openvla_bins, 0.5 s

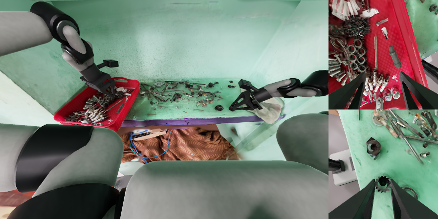R 360 -16 526, -58 43 69, 29 -68 67, 27. L -252 -74 459, 10 55 83, 87 36 -34, 59. Base. Camera 391, 1 -69 -72

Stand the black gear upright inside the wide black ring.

137 104 117 130 139 96 48 128 128 128 128 128 128 170 128 128 128
